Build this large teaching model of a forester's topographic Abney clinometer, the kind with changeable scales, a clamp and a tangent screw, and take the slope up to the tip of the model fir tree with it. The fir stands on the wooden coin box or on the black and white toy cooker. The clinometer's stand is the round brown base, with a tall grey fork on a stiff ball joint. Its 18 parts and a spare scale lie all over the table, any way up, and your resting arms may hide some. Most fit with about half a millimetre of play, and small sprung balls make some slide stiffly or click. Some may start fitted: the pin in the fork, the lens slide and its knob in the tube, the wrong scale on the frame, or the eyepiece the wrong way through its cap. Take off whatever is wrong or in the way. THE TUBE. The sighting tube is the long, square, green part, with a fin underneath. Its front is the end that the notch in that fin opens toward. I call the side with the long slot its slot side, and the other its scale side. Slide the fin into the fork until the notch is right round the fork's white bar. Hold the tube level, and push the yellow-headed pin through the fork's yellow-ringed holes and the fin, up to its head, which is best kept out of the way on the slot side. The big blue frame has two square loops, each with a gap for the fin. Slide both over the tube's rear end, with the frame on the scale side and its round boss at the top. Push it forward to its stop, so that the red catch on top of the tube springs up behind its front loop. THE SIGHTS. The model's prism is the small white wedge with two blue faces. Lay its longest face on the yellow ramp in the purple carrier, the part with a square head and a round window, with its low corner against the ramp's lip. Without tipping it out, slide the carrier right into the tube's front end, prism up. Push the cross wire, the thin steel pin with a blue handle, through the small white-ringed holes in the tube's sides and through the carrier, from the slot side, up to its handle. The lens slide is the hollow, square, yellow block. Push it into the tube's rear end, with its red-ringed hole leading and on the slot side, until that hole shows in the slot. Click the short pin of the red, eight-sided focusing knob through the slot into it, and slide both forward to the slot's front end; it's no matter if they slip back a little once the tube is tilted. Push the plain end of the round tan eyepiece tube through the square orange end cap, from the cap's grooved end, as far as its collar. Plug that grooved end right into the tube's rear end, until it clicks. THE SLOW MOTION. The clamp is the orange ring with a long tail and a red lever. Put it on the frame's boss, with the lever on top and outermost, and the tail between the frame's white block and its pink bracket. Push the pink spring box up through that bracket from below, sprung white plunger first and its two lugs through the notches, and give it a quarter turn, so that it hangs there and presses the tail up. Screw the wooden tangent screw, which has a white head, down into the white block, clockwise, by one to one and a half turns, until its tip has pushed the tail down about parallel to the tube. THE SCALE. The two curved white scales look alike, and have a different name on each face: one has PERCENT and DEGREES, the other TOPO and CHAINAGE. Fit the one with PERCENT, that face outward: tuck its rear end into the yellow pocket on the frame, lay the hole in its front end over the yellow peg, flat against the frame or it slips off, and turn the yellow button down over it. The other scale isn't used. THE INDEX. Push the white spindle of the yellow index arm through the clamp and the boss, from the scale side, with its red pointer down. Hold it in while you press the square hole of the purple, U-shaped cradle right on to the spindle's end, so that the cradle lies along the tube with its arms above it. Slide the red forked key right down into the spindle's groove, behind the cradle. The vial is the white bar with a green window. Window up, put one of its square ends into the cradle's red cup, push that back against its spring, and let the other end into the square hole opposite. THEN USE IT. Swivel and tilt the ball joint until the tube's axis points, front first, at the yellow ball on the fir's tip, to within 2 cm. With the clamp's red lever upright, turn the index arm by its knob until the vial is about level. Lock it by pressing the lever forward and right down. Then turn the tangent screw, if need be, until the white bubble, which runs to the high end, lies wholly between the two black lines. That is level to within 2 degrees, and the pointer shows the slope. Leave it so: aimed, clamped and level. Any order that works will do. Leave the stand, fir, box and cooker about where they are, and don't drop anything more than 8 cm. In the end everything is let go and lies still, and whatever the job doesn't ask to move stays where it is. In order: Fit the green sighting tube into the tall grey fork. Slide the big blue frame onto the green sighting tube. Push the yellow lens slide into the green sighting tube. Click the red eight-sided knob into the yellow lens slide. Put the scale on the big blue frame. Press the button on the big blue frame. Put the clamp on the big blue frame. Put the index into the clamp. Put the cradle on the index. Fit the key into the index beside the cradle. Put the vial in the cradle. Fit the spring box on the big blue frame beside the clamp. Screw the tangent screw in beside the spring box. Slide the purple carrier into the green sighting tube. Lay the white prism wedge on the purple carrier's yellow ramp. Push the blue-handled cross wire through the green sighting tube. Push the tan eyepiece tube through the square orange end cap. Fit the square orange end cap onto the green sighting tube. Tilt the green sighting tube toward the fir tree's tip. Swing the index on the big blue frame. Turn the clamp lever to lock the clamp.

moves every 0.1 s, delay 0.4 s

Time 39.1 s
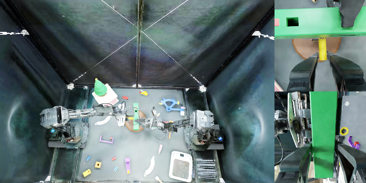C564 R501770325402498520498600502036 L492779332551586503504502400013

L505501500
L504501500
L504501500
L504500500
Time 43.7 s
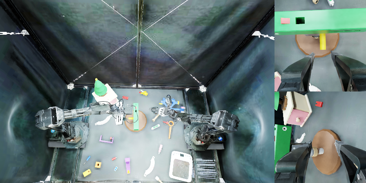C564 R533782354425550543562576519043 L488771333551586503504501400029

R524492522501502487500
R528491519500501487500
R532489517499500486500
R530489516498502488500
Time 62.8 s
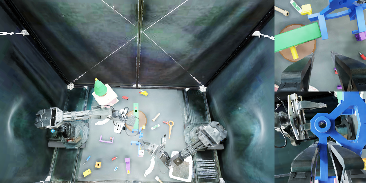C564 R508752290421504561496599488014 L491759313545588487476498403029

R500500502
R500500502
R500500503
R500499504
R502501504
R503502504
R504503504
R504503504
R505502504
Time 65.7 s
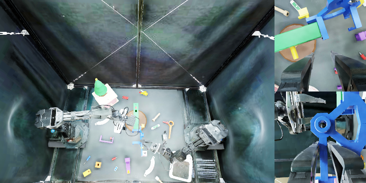C564 R510755290413498549497600499014 L491759313545588487476498403029

R501500509
R501499508
R501500508
R500499507
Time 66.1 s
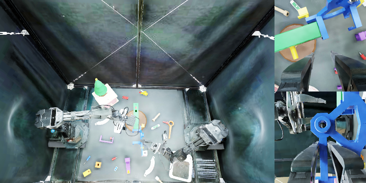C564 R511755290412498548497600499014 L491759313545588487476498403029

R500501507
R500501507
R500500506
R500500506
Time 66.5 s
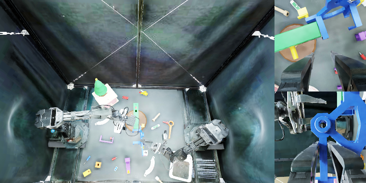C564 R511755291413497549496600499014 L491759313545588487476498403029

R500501506
R500501506
R500501506
R500501506
R500501506
R500501506
R500501505
R500501505
R500501505
R500501502
R500501500
R500501498
R500500495500500500490
R499501492
R500501490
R499501491
R499502491
R499501491
R499501491
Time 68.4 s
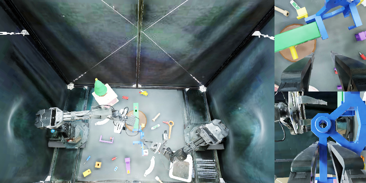C564 R511754291413497550496600499014 L491759313545588487476498403029

R499502490
R499502491
R499502491
R499501491
R499501492
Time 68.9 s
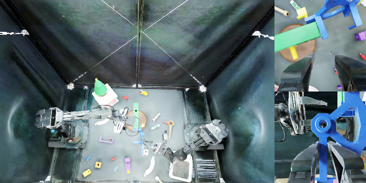C564 R511754291414497550496600499014 L491759313545588487476498403029

R499499492
R499499493
R499500495
R500500495
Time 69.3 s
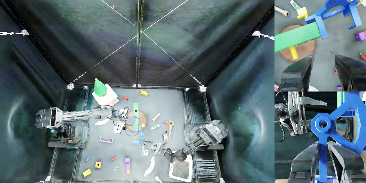C564 R511755291414497551497600499014 L491759313545588487476498403029

R500500497
R499500497
R499500499
hold
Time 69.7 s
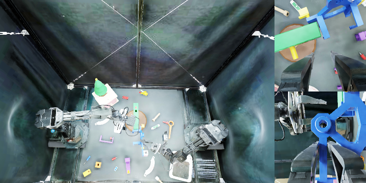C564 R511755290413497550497600499014 L491759313545588487476498403029

hold
hold
hold
hold
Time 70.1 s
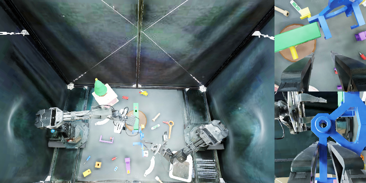C564 R511755289413497549497600499014 L491759313545588487476498403029

R498497501497505500490
R495494502494510499490
R494492503492514499490
R494491503491515499490
R496494503494510499490
R499498502497505499490
hold
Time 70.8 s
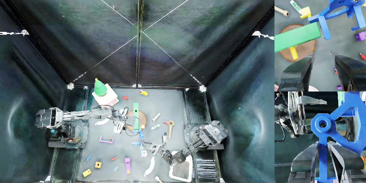C564 R509753290418501557497600494014 L491759313545588487476498403029

hold
R501499501
hold
hold
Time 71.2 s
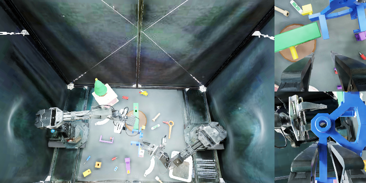C564 R508752290423505564497599489014 L491759313545588487476498403029

hold
hold
R500500501
R500499502
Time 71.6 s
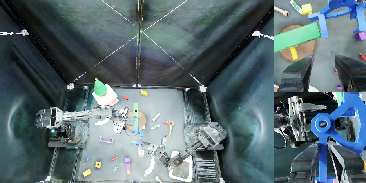C564 R508752290423505564497599489014 L491759313545588487476498403029

R500499503501499501490
R500499504
R502500504
R503503505
R504503504
R504503505
R504503504
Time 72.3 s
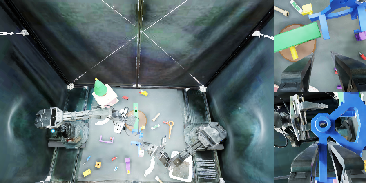C564 R508751290423504563496599490014 L491759313545588487476498403029

R504502503
R504502504
R503501504
R502501503
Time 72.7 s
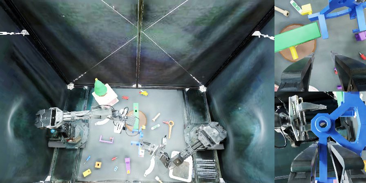C564 R509752290423504563496599490014 L491759313545588487476498403029

R502500503
R502501503
R502500502
R501499502
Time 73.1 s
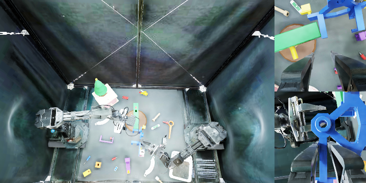C564 R509753291423504564497599490014 L491759313545588487476498403029

R501498501
hold
hold
hold
hold
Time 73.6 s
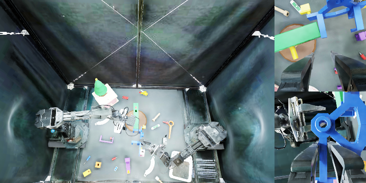C564 R510752291423504563496599490014 L491759313545588487476498403029

hold
R499499500
R498497501
R497497501
R497498501
R498497502
R498497501
R499498501
R500500501
R500501500
R501502501
R502502501
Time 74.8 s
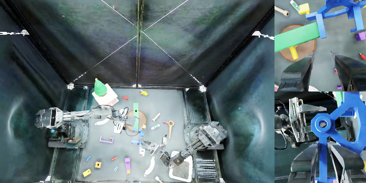C564 R509752292423504563496599490014 L491759313545588487476498403029

R502502501
hold
hold
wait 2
R501501499
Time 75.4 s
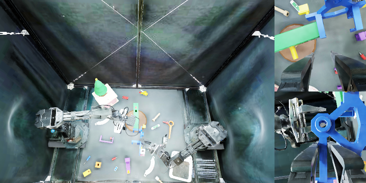C564 R510753292423504563496599490014 L491759313545588487476498403029

R502503500502499500490
R502502500503498500490
R502502501503498500490
R502503500504497500490
R503503501504496500490
R503504501504496500490
R503504502504496500490
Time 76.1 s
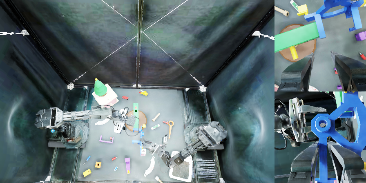C564 R510753292422502562496600492014 L491759313545588487476498403029

R502504502505496500490
R502504503505496500490
R501503504503498500490
R500501504
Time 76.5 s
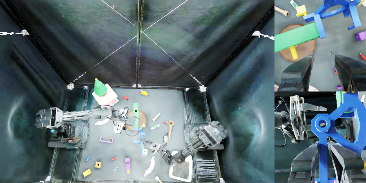C564 R512754292419499558496600497014 L491759313545588487476498403029

R500500503
R500500503
R499500503
R499501503
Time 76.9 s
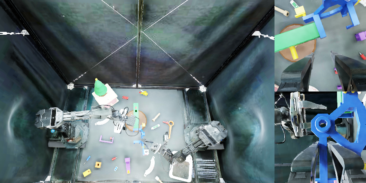C564 R512755292417496555496600501014 L491759313545588487476498403029

R500501503
R500500502
hold
hold
R499500501
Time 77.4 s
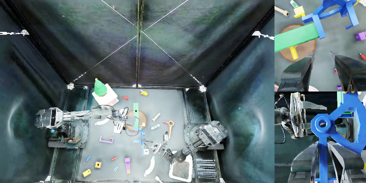C564 R512755293417496555496600501014 L491759313545588487476498403029

R498500500500502499490
R498499501
R497499500501503499490
R497499503
R497500506
R497501509
R498500510
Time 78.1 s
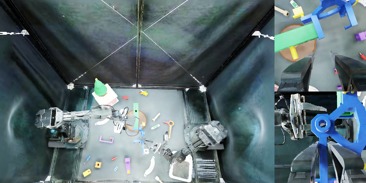C564 R512755293418497557497600501014 L491759313545588487476498403029

R498501511
R499500515
R499500518
R499501521
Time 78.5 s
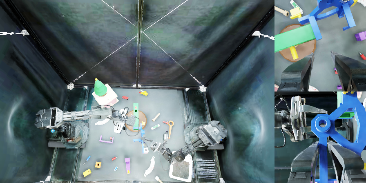C564 R512755295418496557497600502014 L491759313545588487476498403029

R499501524500504500490
R499501525500504500490
R499500513
R499500507
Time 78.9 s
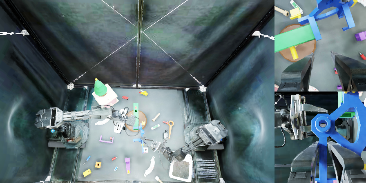C564 R512754296417496555496600502014 L491759313545588487476498403029

R499499507
R499500508
R499499507
R499500506
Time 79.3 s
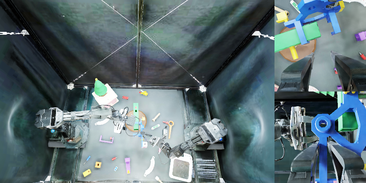C564 R511755304419496559497600502014 L491759313545588487476498403029

R499499504
R499499503
R499499504
R499500503
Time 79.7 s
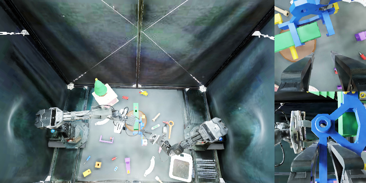C564 R511755307419496559497600502014 L491759313545588487476498403029

hold
hold
R499499498
hold
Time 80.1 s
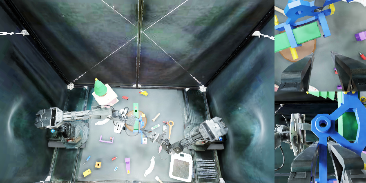C564 R511755310419496559497600502014 L491759313545588487476498403029

hold
R500499498
R499500498
hold
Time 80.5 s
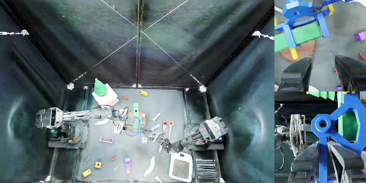C564 R511755310419496559497600502014 L491759313545588487476498403029

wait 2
R500502500501500500490
R499503501503501500490
R500504502503501500490
R499503503503501500490
R500503505
R500503506
R500503507
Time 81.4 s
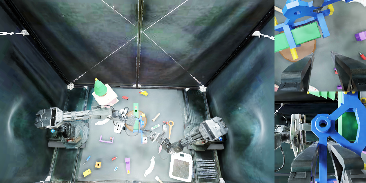C564 R511755310419495558496600503014 L491759313545588487476498403029

R499503509
R499502510
R500503512
R500502514499502499490
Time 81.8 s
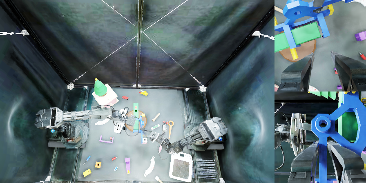C564 R511755310419494558496600504014 L491759313545588487476498403029

R500500515498502499490
R501499512
R501500509
R501500509
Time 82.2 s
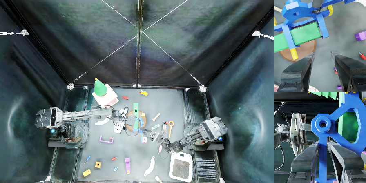C564 R511755311418494558496600505014 L491759313545588487476498403029

R501500509
R501500509
R501501508
R501501508
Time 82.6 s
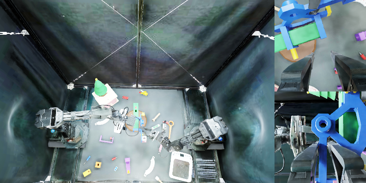C564 R511755312418495557496600503014 L491759313545588487476498403029

R501500506
R500500498
R500500495
R500501495
R500500495
R500500496
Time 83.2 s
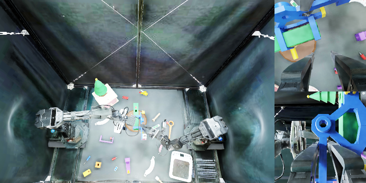C564 R511755315420495560496600503014 L491759313545588487476498403029

R500500497
R500501496
R499500497
R499500498
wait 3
R500500505
R500500513
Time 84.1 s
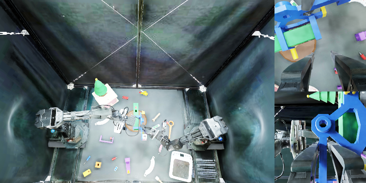C564 R511755314420496559497600503014 L491759313545588487476498403029

R500499517
R501498524500502501490
R501499525
R501499525
R501499525
R501498525
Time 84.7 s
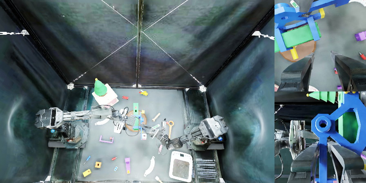C564 R510755317419496558497600504014 L491759313545588487476498403029

R501499525
R501499524
R501498518
R501499516
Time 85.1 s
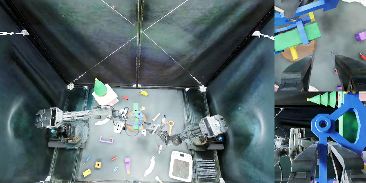C564 R510755324419495559497600504014 L491759313545588487476498403029

R501499516
R501500518499501502490
R501499516
R501500516
